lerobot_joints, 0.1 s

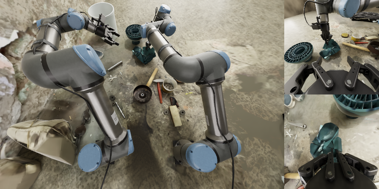R joints -72 -148 -41 -78 110 -36, 827 -30 83, -7 34 -94, 80 -54 -25, 11. L joints -69 -132 -59 -104 39 120, 764 189 214, 3 -82 -57, -100 -3 0, 88. Camera 77 14 769, 40 0 -92, 0 -100 0
{"right_j1.pos": -71.7, "right_j2.pos": -147.9, "right_j3.pos": -41.1, "right_j4.pos": -78.5, "right_j5.pos": 110.4, "right_j6.pos": -36.2, "right_grip.pos": 12, "left_j1.pos": -68.9, "left_j2.pos": -132.0, "left_j3.pos": -58.8, "left_j4.pos": -104.2, "left_j5.pos": 38.9, "left_j6.pos": 120.2, "left_grip.pos": 100}

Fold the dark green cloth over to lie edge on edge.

{"right_j1.pos": -73.5, "right_j2.pos": -144.7, "right_j3.pos": -43.8, "right_j4.pos": -80.2, "right_j5.pos": 114.3, "right_j6.pos": -31.6, "right_grip.pos": 0, "left_j1.pos": -68.9, "left_j2.pos": -132.0, "left_j3.pos": -58.8, "left_j4.pos": -104.2, "left_j5.pos": 38.9, "left_j6.pos": 120.2, "left_grip.pos": 100}
